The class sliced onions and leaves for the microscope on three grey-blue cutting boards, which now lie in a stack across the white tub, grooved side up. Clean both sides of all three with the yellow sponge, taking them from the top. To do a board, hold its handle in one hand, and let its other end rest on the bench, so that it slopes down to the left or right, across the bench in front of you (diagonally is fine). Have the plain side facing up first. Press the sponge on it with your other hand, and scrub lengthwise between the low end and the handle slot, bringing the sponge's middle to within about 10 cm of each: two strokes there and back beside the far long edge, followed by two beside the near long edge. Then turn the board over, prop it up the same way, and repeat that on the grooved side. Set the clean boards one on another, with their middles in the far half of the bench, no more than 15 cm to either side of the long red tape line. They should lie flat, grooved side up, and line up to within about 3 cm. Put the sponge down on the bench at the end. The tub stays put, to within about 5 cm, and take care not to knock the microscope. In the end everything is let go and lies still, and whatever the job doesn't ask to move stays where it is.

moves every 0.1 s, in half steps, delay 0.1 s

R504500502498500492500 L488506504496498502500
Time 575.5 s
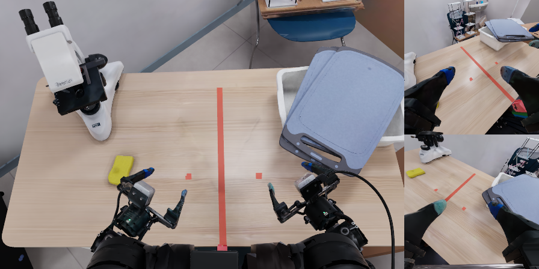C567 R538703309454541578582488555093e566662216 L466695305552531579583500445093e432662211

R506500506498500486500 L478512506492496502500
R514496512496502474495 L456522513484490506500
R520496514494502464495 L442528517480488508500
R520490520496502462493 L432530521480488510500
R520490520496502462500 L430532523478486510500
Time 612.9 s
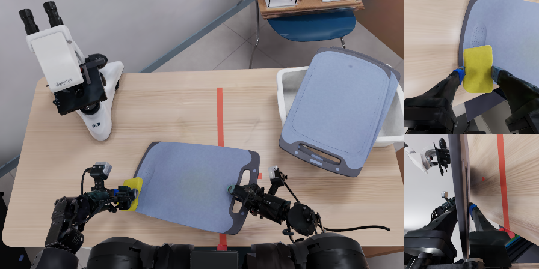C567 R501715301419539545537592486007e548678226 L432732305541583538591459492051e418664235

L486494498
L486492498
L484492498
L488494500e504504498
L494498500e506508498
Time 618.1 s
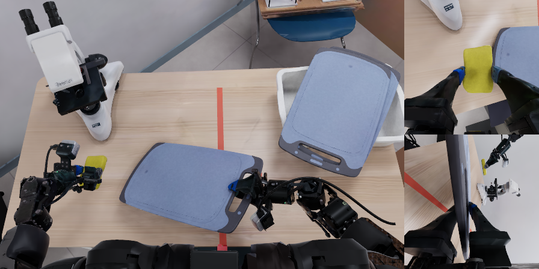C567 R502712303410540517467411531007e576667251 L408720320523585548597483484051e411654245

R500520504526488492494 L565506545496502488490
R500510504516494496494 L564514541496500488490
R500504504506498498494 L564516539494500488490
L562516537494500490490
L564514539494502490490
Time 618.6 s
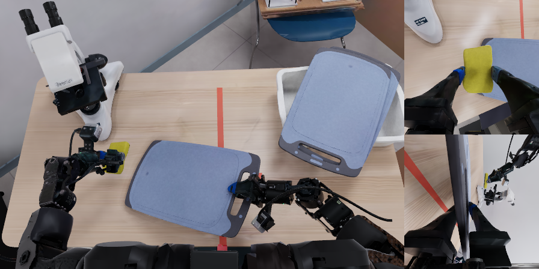C567 R501716303411542516460409514007e575668253 L423722331532584545595473483051e416662254

L564516537494502490490
L562516537494500490490
L538512522496500494490
L532514516496500494490
L530518512496500494490
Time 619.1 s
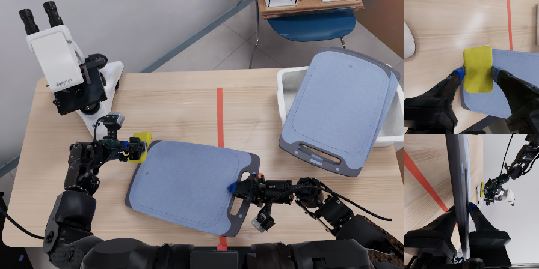C567 R501715303411542516460409514007e575668253 L437726339538583541592465483051e423668263

L538518512496500494490
L526514508
L520512508498500498490
L516510506498500496490
L516510506
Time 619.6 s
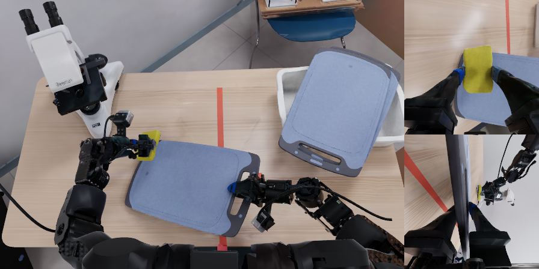C567 R501715303411542516460409514007e575668253 L444729341542582539591461484051e427669267

L514510504
L514508504498502498490
L514508504
L512508504
L510508500
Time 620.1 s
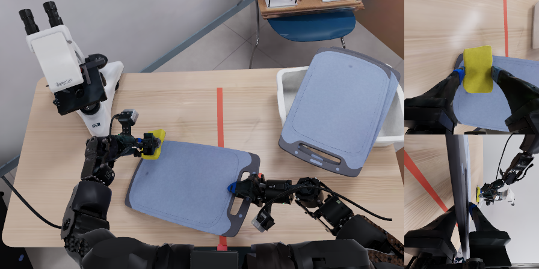C567 R501715303411542516460409514007e575668253 L447730343543582538590460484051e429670269

L504506500
hold
hold
hold
hold
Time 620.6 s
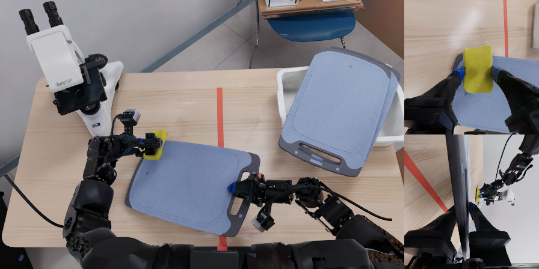C567 R501715303411542516460409514007e575668253 L448731343543582538590460484051e430670270

hold
hold
hold
hold
hold
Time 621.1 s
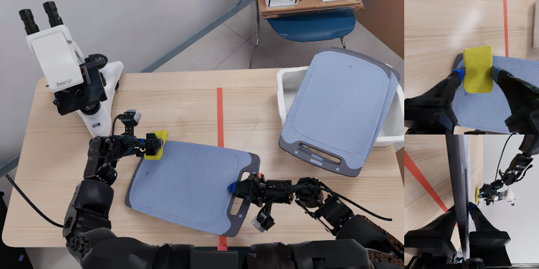C567 R501715303411542516460409514007e575668253 L448731342543582538590460484051e430670270

L506524490498496498490
L512548480496494500490
L518558476
L520556478
L538518482500506498490
L558488475504512498490
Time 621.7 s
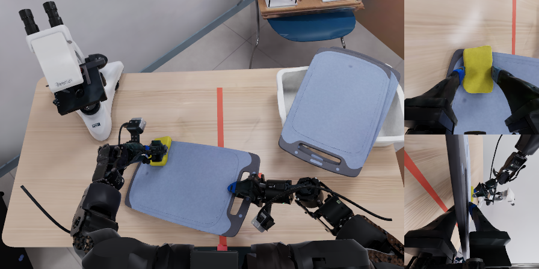C567 R501716303411542516460409515007e575668253 L451740340542582539591460487051e433673269

L574476467504518496490
L576478461502520496490
L576478461502520496490
L576478461502520496490
L574478459502520498490
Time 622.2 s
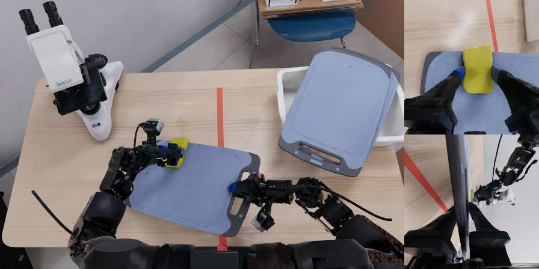C567 R501716303411542516460410515007e575668253 L465732337548579539588459475051e432675264

L574478459502520498490
L574478461502520498490
L574478461502518498490
L576476461502518496490
L576476461502520496490
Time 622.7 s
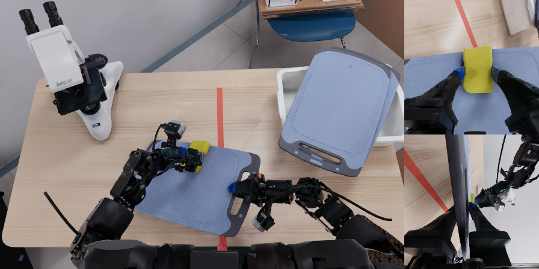C567 R502716303411542516460410515007e575668253 L481725331553576537583460462051e433676261

L576476461502520498490
L576474461504518498490e524516494
L574474463504518496490e528516496
L522500482496506496490
L466524502492494500490
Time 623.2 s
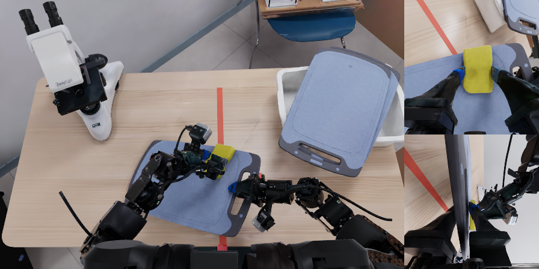C567 R502716303411543516459410515007e575668253 L497718325560573533576460449051e437678260

L434538515490486504490
L422544519490484508490
L424544515490484506490
L426542515490484506490
L422544517490484508490
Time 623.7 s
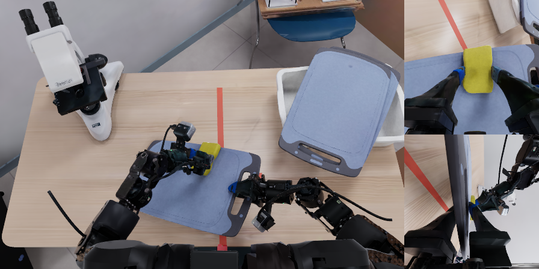C567 R502716303411543516459410515007e575668253 L485724330557574535580457459051e435677260

L422544517490484508490
L422544517490484506490
L422544515490484506490
L422544515488484508490
L422544513488484508490
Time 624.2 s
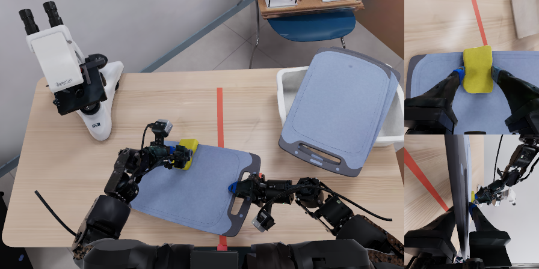C567 R502716303411543516459410515007e575668253 L469731336551577538586457471051e433676263

L422544513488484506490
L424546511488484506490
L426544511488482506490
L482518492494496504490
L534494476498508502490
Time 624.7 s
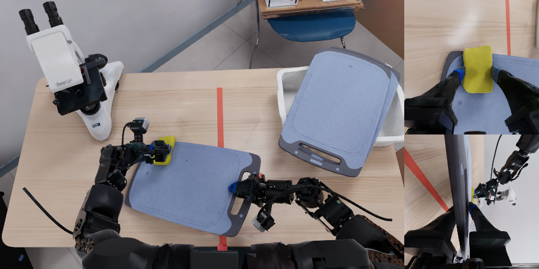C567 R502716303411543516459410515007e575668253 L453739341544581540590459485051e434674268

L566480467502518498490
L574476463504520496490
L574476461504518496490
L572478463502518498490
L572478463502518498490
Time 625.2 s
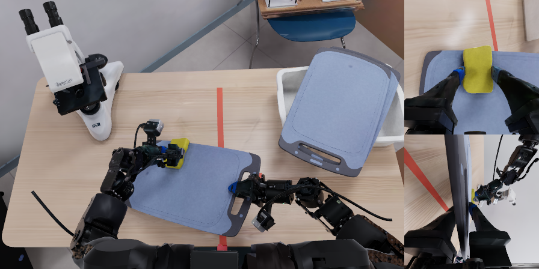C567 R502716303411543516459410515007e575668253 L467732336549579538587459473051e433676262

L574476463504518498490e514514480
L574476463504520498490e516514482
L576474463502518496490
L574474465502518496490
L574474465504518496490
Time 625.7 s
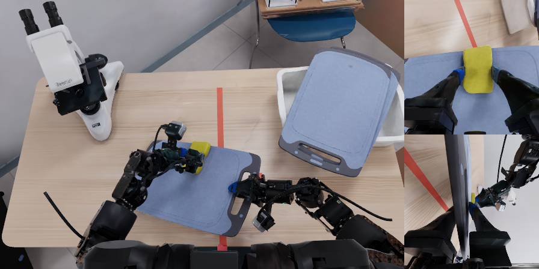C567 R502716303411543516459410515007e575668253 L482725331554576536583460462051e435678260

L572474465504518498490
L572474465502518498490
L574474465502518496490
L522498484498506498490
L470522500494496502490
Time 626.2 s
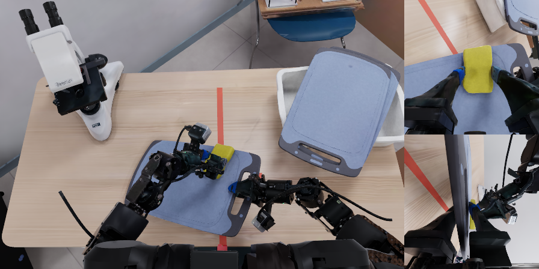C567 R502716303411543516459410515007e575668253 L497718325560573533577460450051e438679260

L434538515492488504490
L422544519490484506490
L420546517488482508490
L424542517490484508490
L422544517490484508490
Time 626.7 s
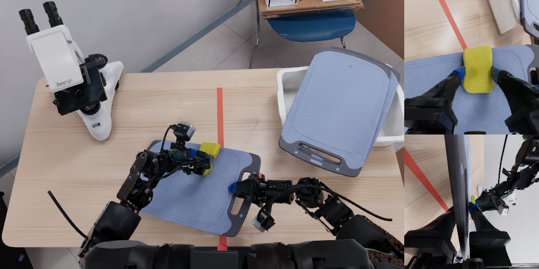C567 R502716303411543516459410515007e575668253 L485724330557574535581457459051e436678260

L422544517490484506490
L424544515490484506490
L422544513490484508490
L422546513488484508490
L422546513488484506490
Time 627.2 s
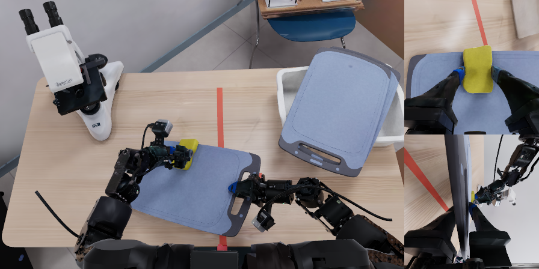C567 R502716303411543516459410515007e575668253 L469731336551577538586457471051e434676262

L422544513488484506490
L428542509488484506490
L438538507490486506490
L452532503490490504490
L460494490492496504490
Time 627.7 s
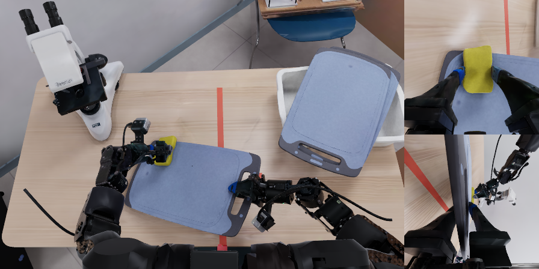C567 R502716303411543516459410515007e575668253 L453739341544580540589458485051e434674268

L458458480496500504490
L472464482
L488486494
L504502494
L504502496
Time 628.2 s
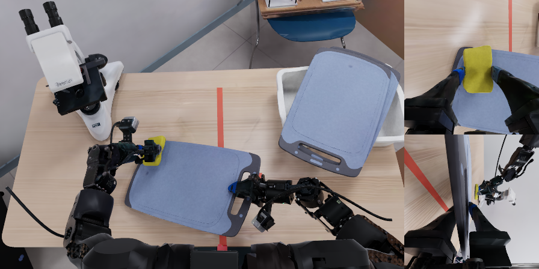C567 R502716303411543516459410515007e575668253 L446734338542582539591460487051e430672265

L504502496
L504502496
L502502496
hold
hold
hold
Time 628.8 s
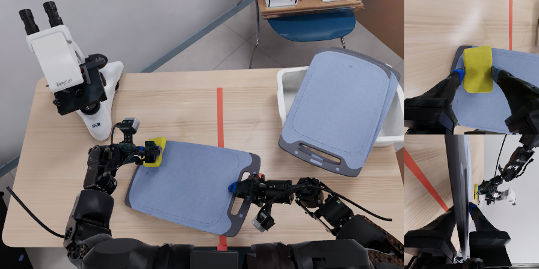C567 R502716303411543516459410515007e575668253 L447734338542582538591460486051e429672263

hold
L492494472
L483488444
L471490430
L471498430
L475504430
L475506434
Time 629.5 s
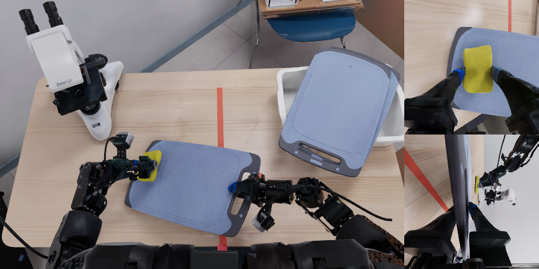C567 R502716303411543516459410515007e575668253 L443733324543582538590459486051e424671252

L477512436
L477518436
L477524434
L490530458
L506536482
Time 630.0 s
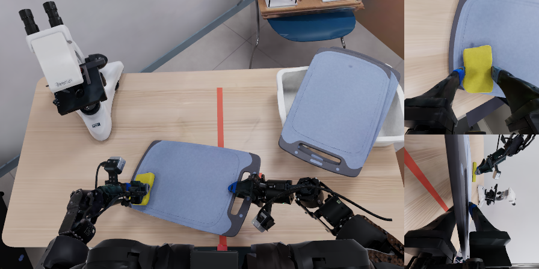C567 R502716303411543516459410515007e575668253 L439737309543582537590459487051e420667241

L534512488502504500490
L558488479504512498490
L574474471506518496490
L574474465502520496490
L574474463502520496490
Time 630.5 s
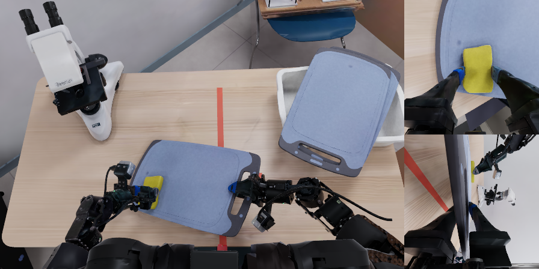C567 R502716303411543516459410514007e575668253 L447735307544580540590460480051e420667237

L574476461502520496490
L574476461502518496490e508500476
L576476461502518496490e510502480
L576474461502518496490
L576474461502518496490
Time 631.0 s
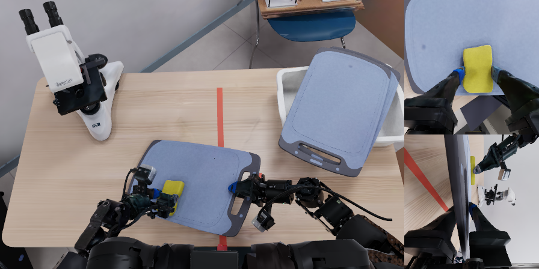C567 R502716303411543516459410514007e575668253 L465727301551577538585461465051e421667233

L578474461502518494490
L576474461502520494490
L576474461502520496490
L576472461502518496490
L578472463500518494490
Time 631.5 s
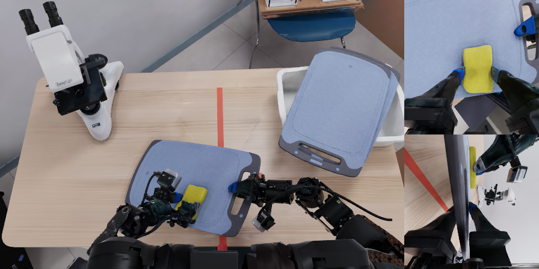C567 R502716303411543516459410514007e575668253 L481720296557575535579462453051e423668231

L524496482496508496490
L472520502492496498490
L436536515492486504490
L420544521492484510490
L418546517490484510490
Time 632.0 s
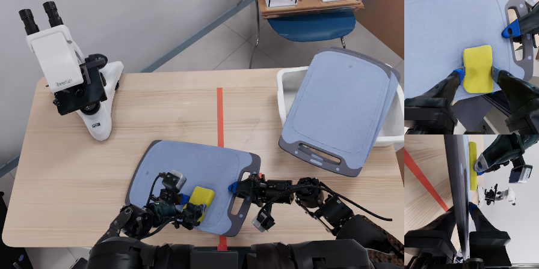C567 R502716303411543516460410515007e575668253 L481720296560572534578457454051e423668231

L418546519490484510490
L420546519490484510490
L420546519490484508490
L418544519490484508490
L416544519490484510490
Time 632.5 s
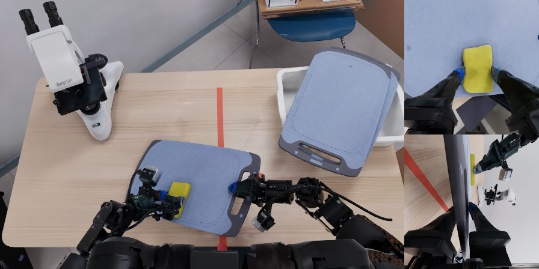C567 R502716303411543516459410515007e575668253 L465728301555575537583455467051e422667233

L416546519490484512490
L418544517490484510490
L418544515490484508490
L418544515490484508490
L420544515488484508490
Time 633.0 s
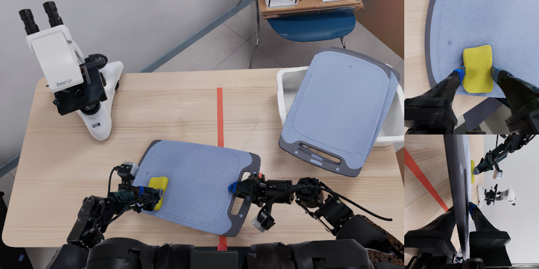C567 R502716303411543516459410515007e575668253 L448736307548579539588457480051e421668237

L476518496494496506490
L532494478498508504490
L564478465502516500490
L574474465504520496490
L576476463502520496490
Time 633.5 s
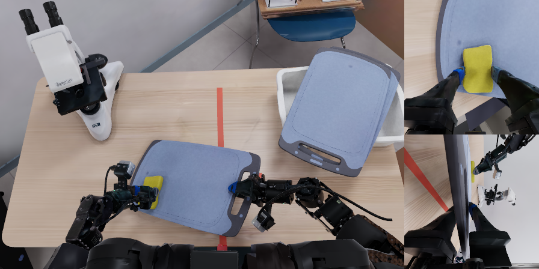C567 R502716303411543516460410515007e575668253 L447735307544580540590460480051e421668237

L574476463502518496490e508500476
L574476461502518496490e510502476
L576474461502518494490
L576474461502518496490
L576474461502518496490
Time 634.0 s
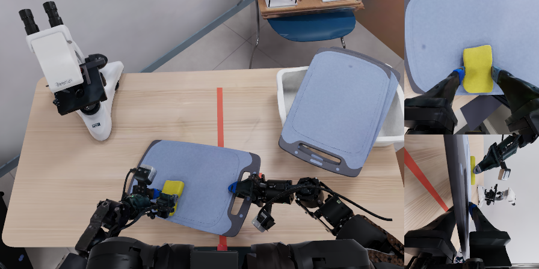C567 R502716303411543516460410515007e575668253 L463728302550578538586461467051e422667232

L578474461502520494490
L576474463502520494490
L576474463502518496490
L578472461502518496490
L578472461500518494490
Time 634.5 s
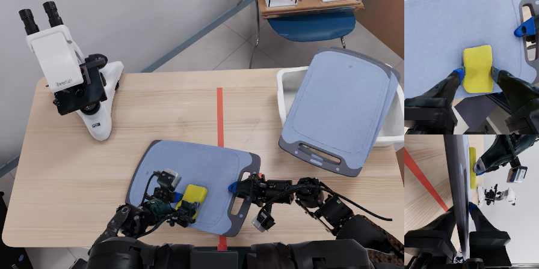C567 R502716303411543516459410515007e575668253 L479721297556575535580462454051e424668230

L524498480496508496490
L472520500492496498490
L436536515492486504490
L422544519492484510490
L420546519490484510490
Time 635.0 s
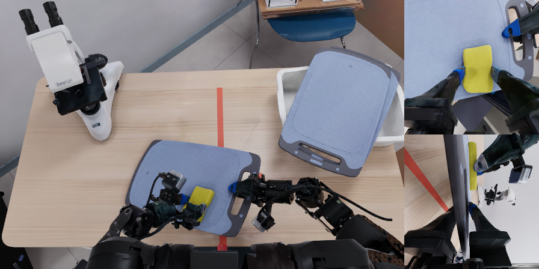C567 R502716303411543516459410515007e575668253 L481720296560572534578457454051e424669230

L420546519490484508490
L418546521490484510490
L418546519490484510490
L418544519490484510490
L416544517490484510490
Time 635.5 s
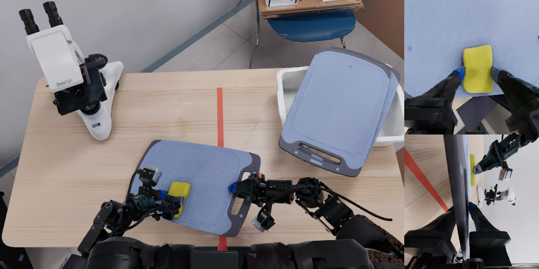C567 R502716303411543516459410515007e575668253 L465728302554575537584456467051e423668232

L416546517490484510490
L418546517490484510490
L418544515488484508490
L418544515488484508490
L420544513488484508490
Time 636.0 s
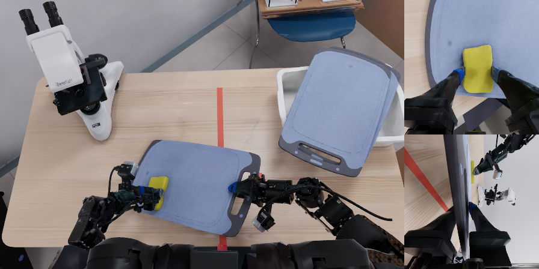C567 R502716303411543516459410515007e575668253 L448736308548578540588457480051e422669237

L438508507490490508490
L458472502494496506490
L464462500
L464472502
L468486496
